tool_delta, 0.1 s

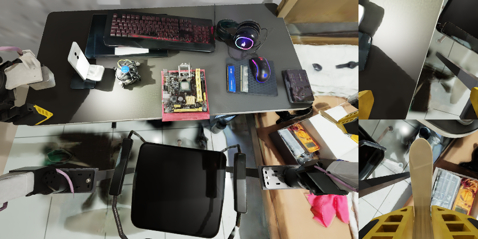R 585 481 132, -33 93 16, 75 16 64, 17. L -364 360 166, 23 97 8, 39 -1 -92, 94. Camera 547, 1 96 29, 100 -1 0

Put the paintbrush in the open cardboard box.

R474524504498503504495 L500500500500500500501
